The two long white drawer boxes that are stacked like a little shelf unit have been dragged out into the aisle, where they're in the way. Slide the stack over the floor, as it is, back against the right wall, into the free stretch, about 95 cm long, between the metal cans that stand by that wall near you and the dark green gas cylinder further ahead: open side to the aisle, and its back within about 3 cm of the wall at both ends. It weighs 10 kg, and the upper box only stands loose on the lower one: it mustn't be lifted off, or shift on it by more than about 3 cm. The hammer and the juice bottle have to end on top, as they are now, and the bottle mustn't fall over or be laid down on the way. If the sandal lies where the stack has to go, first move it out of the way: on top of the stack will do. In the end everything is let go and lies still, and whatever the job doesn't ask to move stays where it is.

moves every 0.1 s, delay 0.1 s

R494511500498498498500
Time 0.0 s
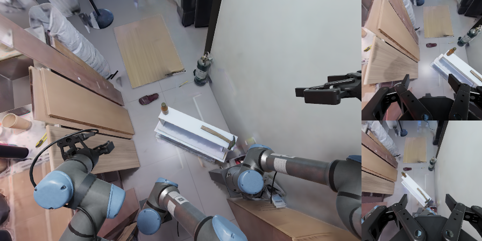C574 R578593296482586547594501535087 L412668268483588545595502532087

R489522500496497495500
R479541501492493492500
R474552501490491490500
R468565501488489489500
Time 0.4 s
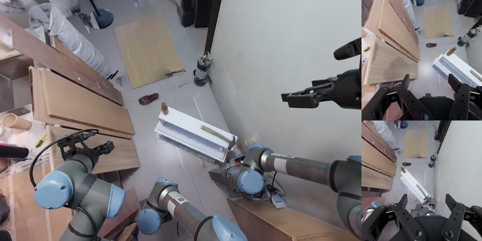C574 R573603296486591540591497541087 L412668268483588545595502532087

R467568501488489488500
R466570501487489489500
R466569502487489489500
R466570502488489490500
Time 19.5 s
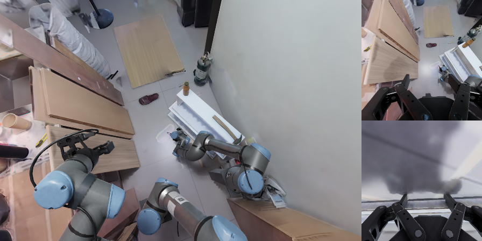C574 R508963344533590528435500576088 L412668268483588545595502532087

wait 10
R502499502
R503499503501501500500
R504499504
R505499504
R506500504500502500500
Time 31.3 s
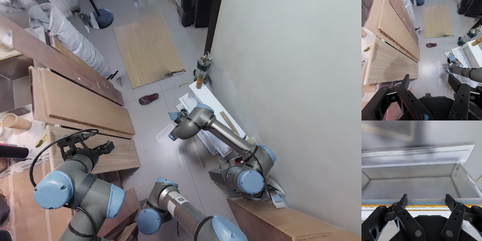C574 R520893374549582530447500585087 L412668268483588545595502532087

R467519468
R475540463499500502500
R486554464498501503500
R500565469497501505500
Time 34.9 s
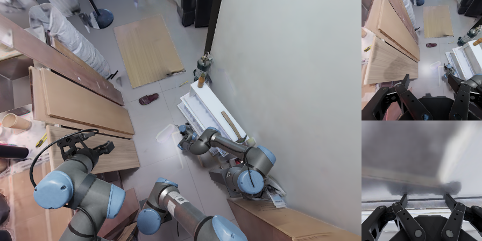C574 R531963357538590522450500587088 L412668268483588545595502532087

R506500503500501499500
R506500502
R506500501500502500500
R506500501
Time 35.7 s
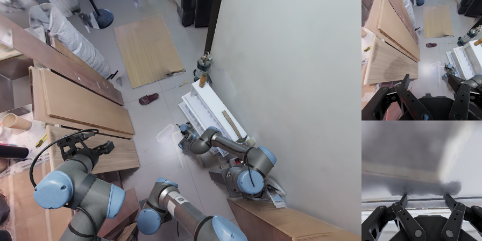C574 R534963358538590521452500588088 L412668268483588545595502532087

R505500503
R506500502500502500500
R506500501
R506500501
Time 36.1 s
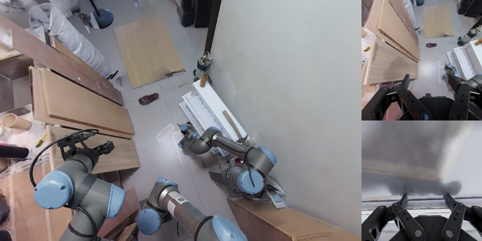C574 R535963359539590520453500588088 L412668268483588545595502532087

R505500502
R505500502
R506500502500502500500
R506500502
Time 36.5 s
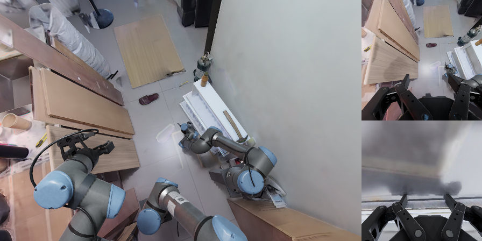C574 R536963359539590520454500589088 L412668268483588545595502532087

R507500502
R506500502
R506500501
R506500501500501499500
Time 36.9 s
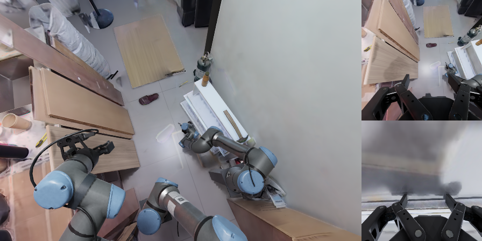C574 R538963360539590519455500589088 L412668268483588545595502532087

R506500501
R504499502
R503500501
R502500500
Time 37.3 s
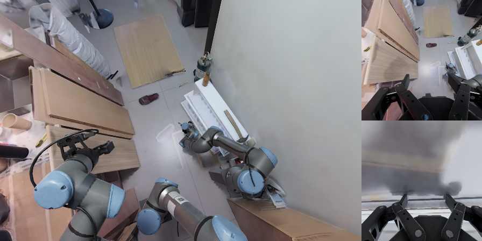C574 R539963360539590519455501590088 L412668268483588545595502532087

R502500501
R502500500
R502500500
R502500500
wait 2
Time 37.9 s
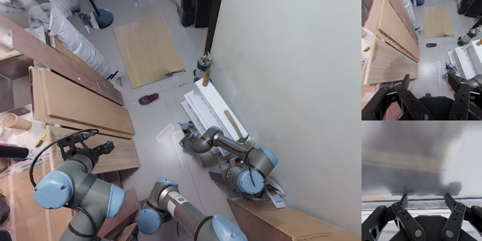C574 R539963360539590519455500590088 L412668268483588545595502532087

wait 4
R503499501500501500500
R504499501
R505499502
R505500502
R505500503501501500500
R505500502
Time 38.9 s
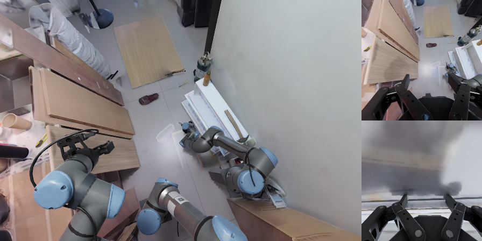C574 R540963360539590519456500590088 L412668268483588545595502532087

R506500502
R506500501500501499500
R506499502
R506500501
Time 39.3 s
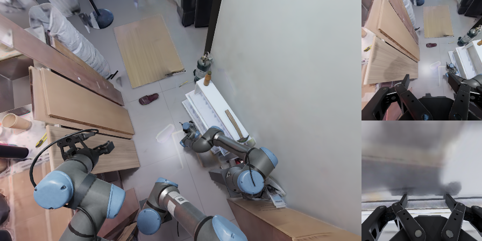C574 R541963361539590519457500590088 L412668268483588545595502532087

R507500502500501500500
R506500502
R506500501
R505500501500501500500
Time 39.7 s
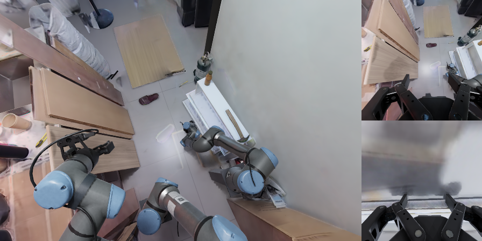C574 R543963362539590519457500590088 L412668268483588545595502532087

R506500501
R506500502
R505500502500501499500
R505499501
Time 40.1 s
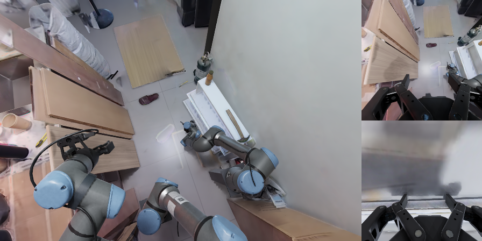C574 R544963362539590518458500591088 L412668268483588545595502532087

R506500501500502500500
R507500501
R500500500500500500500
R500500500
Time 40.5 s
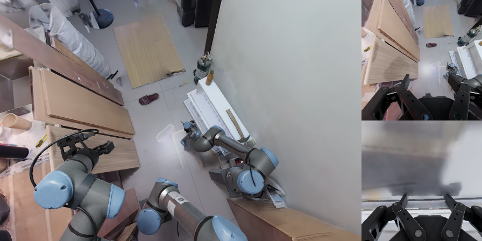C574 R545963362540590518459500591087 L412668268483588545595502532087

R493500498
R493499500
R495500499
hold
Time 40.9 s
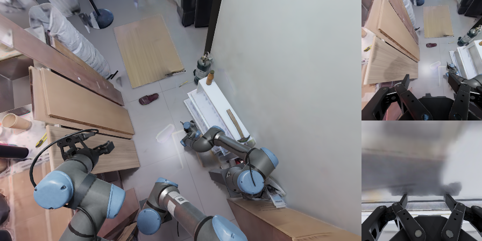C574 R544963362540590518458500591087 L412668268483588545595502532087

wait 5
R498499506499499502500
R497498512499499504500
R500499512499499503500
R503500505
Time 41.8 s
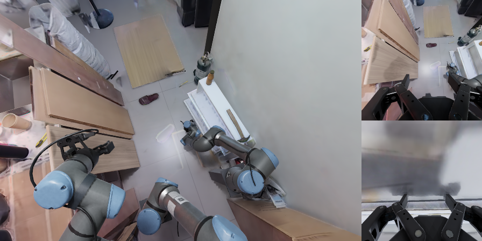C574 R543963364537591518458500591087 L412668268483588545595502532087

R505501501
R505500501
R503499503
R504500502
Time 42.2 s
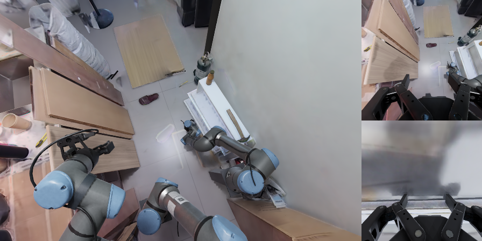C574 R544963365537591517457500590087 L412668268483588545595502532087

R504500502
R505500502
R506500501500501500500
R507500501
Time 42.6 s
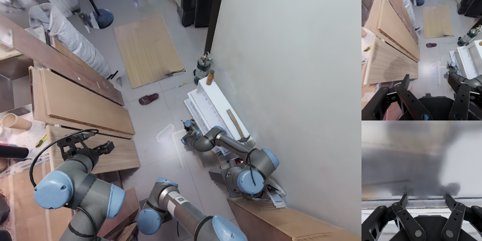C574 R544963365536591517457500590088 L412668268483588545595502532087

R507500501
R507500501500502499500
R507500501
R507500501
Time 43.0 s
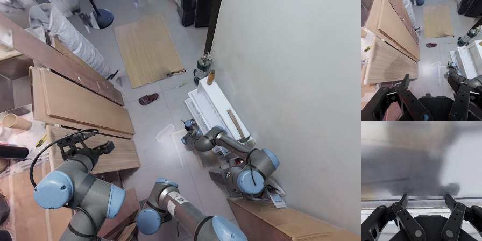C574 R545963366537592517458500591088 L412668268483588545595502532087

R507500501
R507500501
R508500501
R508500501
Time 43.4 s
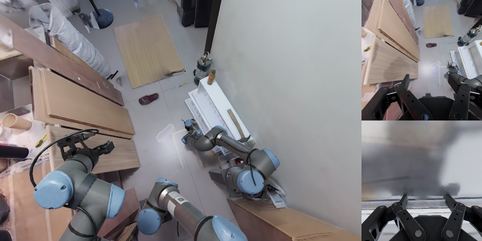C574 R546963366537592517459500591088 L412668268483588545595502532087

R507500501500501499500
R507500501
R506500502500502500500
R507500501
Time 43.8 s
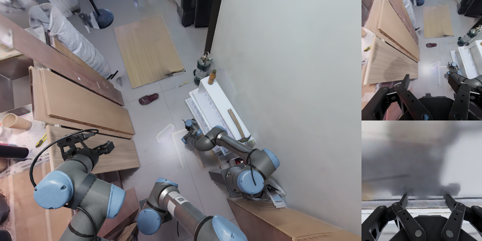C574 R547963366537591516459500591087 L412668268483588545595502532087

R507500501
R507500501
R507500502
R507500501500501499500
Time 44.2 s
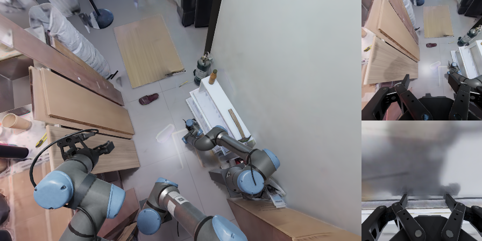C574 R549963367537592516460500592088 L412668268483588545595502532087

R507500501
R507500501
R508500501500502499500
R508501500
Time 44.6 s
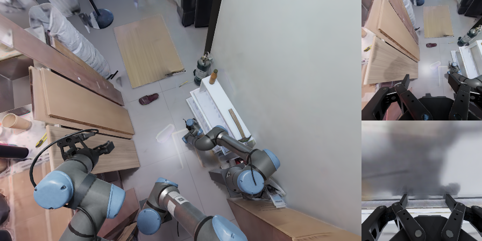C574 R549962367537592516461500592088 L412668268483588545595502532087

R508501500
R508501500
R508501500
R509501499
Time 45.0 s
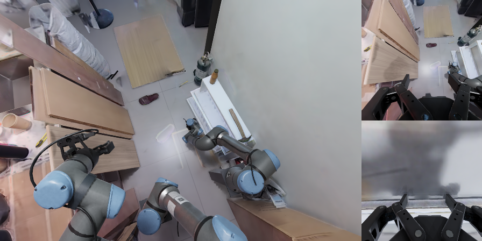C574 R550962368537592515462500592088 L412668268483588545595502532087

R508501499
R508501499500502499500
R507500501
R507500501
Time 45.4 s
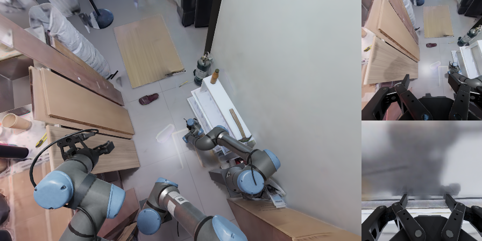C574 R552963367538591515463500593088 L412668268483588545595502532087

R508500501
R508500500
R508500500
R507500501
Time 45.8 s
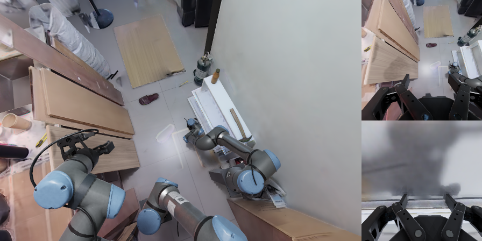C574 R553963367538591515463500593088 L412668268483588545595502532087

R506500502500501500500
R507500502
R507500501
R507500500500501499500
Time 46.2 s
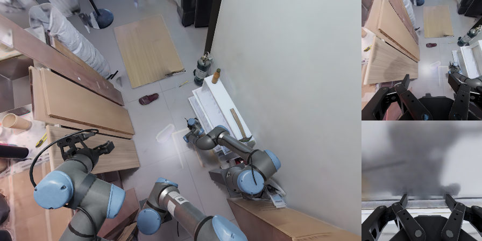C574 R554963368537592515464500593088 L412668268483588545595502532087

R507500500
R507500501
R507500501500502500500
R507500501
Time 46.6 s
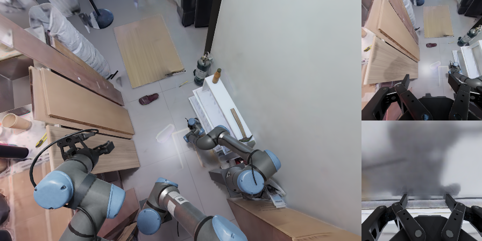C574 R555963368538592514464500593088 L412668268483588545595502532087

R507500500
R507500501
R507500501
R507500501
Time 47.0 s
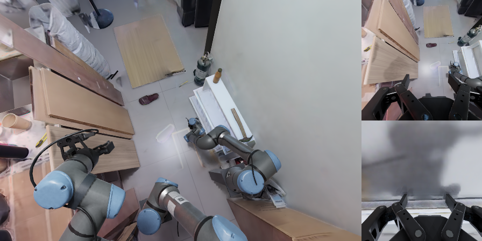C574 R556963368537592514465500594088 L412668268483588545595502532087

R507500500500501499500
R507500500
R508500500
R507500501
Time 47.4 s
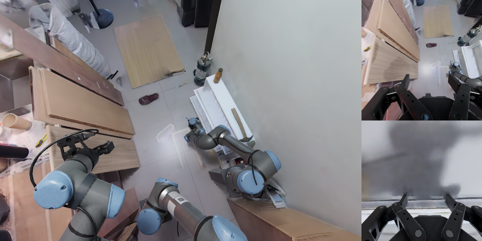C574 R557963368538592514466500594088 L412668268483588545595502532087

R507500501
R505500500
R504500500
R504500500
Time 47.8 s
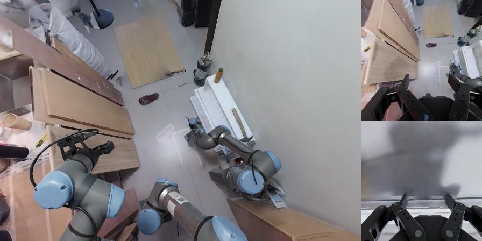C574 R558963369538592514466500594088 L412668268483588545595502532087

R504500500
R504500500
R504500500
R504500500
R504500500
R504500500
R504500500
R504500500
R504500500
R505500500
R506500500
R507500501
R508500501
R507500501
R507500500
R507500500
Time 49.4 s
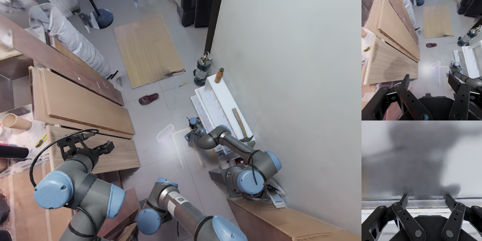C574 R559963369538592514466500594088 L412668268483588545595502532087

R508500500
R507500501
R507500501
R507500501
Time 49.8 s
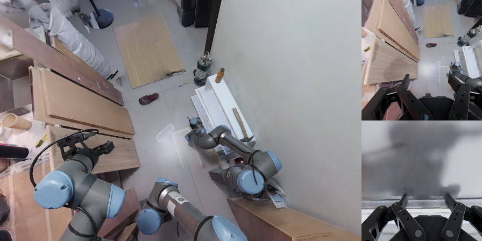C574 R560963369538592514466500594088 L412668268483588545595502532087

R507500500
R508500500
R508500500
R508500501
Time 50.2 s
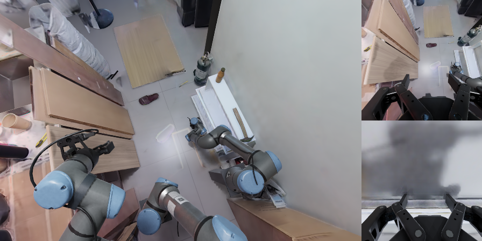C574 R561963369538592514466500594088 L412668268483588545595502532087

R506500501
R507500500
R507500500
R508500500
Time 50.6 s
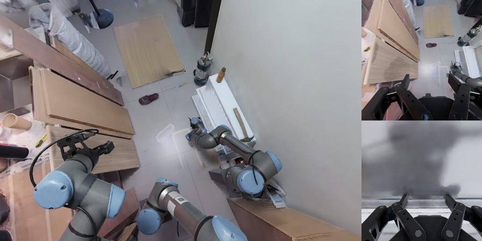C574 R562963370538592514466500594088 L412668268483588545595502532087

R507500501
R506500501
R506500500
R506500500
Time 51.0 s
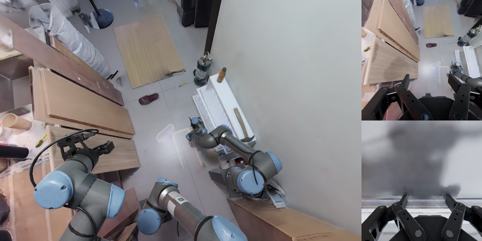C574 R563963370538592514466500594088 L412668268483588545595502532087

R507500500
R506500500
R505500500
R504500500
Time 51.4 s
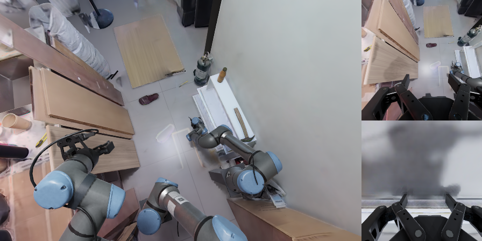C574 R564963370538592514466500594088 L412668268483588545595502532087

R504500500
R504500500
R504500500
R504500500
R504500500
R504500500
R504500500
R504500500
R504500500
R504500500
R495496497
R487493493
R479482492
R476472495
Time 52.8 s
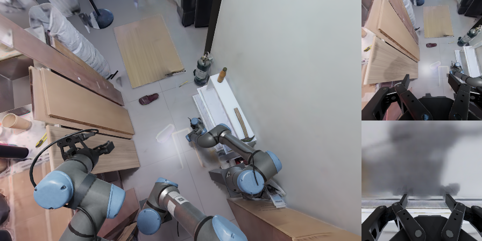C574 R562961368539591513466501594087 L412668268483588545595502532087

R476461495
R475456495
R474450493
R472447493
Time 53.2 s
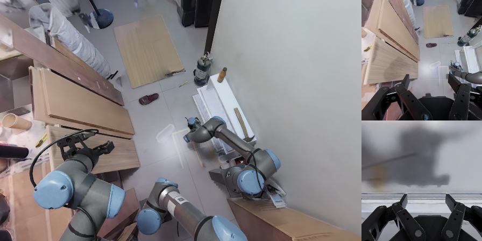C574 R554948365539591513466501594087 L412668268483588545595502532087

R475453494
R479461496
R489478498
R494490500
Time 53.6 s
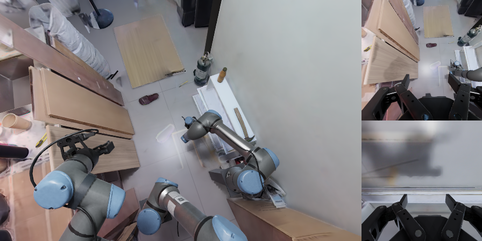C574 R546932362539591513466501594087 L412668268483588545595502532087

R499499501
hold
hold
hold
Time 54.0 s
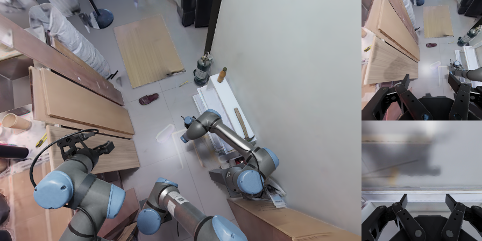C574 R545931362538591513466500594087 L412668268483588545595502532087

hold
hold
hold
hold
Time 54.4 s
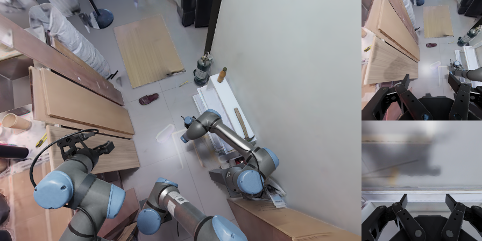C574 R545931362538591513466500594087 L412668268483588545595502532087

hold
hold
hold
hold
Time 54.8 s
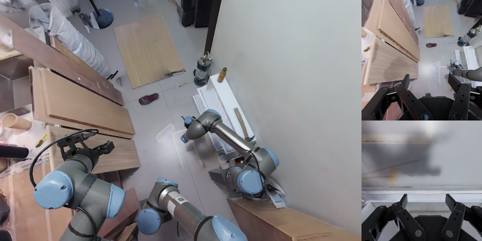C574 R545931362538591513466500594087 L412668268483588545595502532087

done
